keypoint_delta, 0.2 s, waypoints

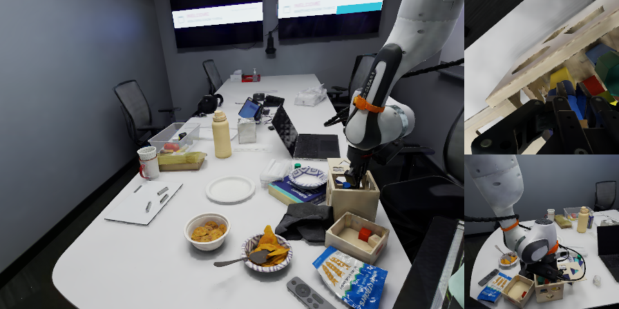R 386 520 784, 3 100 6, -76 6 -65, 17. Camera 626, -4 42 91, 100 8 0

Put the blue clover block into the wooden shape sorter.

R501500500510500507488501488
